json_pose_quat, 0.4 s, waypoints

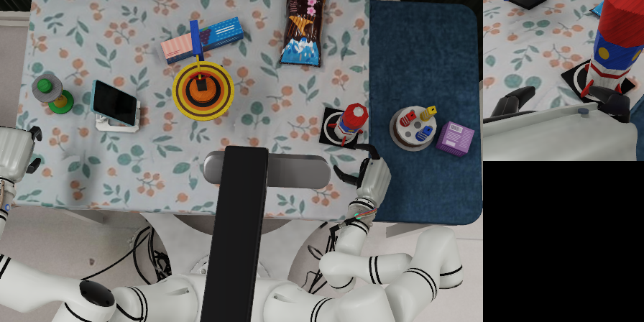R 366 -257 70, 57 63 -53, 74 -68 0, 62, tips -3 61 131, -2 142 138, -12 91 82, -30 90 78, -49 95 76. L 325 441 184, 23 -29 -93, 96 -6 26, 37, tips 16 67 134, 18 126 141, 22 87 83, 39 88 76, 57 95 71. Camera 70 -19 1449, 20 1 -98, 5 -100 0
{"right": {"position": [0.366, -0.257, 0.070], "rotation": [0.197, -0.800, -0.350, -0.446], "gripper": 0.062, "thumb": [-0.003, 0.061, 0.131], "index": [-0.002, 0.142, 0.138], "middle": [-0.012, 0.091, 0.082], "ring": [-0.030, 0.090, 0.078], "little": [-0.049, 0.095, 0.076]}, "left": {"position": [0.325, 0.441, 0.184], "rotation": [0.189, 0.728, 0.658, -0.013], "gripper": 0.037, "thumb": [0.016, 0.067, 0.134], "index": [0.018, 0.126, 0.141], "middle": [0.022, 0.087, 0.083], "ring": [0.039, 0.088, 0.076], "little": [0.057, 0.095, 0.071]}}

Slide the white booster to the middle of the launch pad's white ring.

{"right": {"position": [0.413, -0.289, 0.081], "rotation": [0.164, -0.820, -0.273, -0.476], "gripper": 0.069, "thumb": [-0.003, 0.062, 0.131], "index": [-0.002, 0.141, 0.138]}, "left": {"gripper": 0.042, "thumb": [0.016, 0.068, 0.134], "index": [0.018, 0.125, 0.140]}}
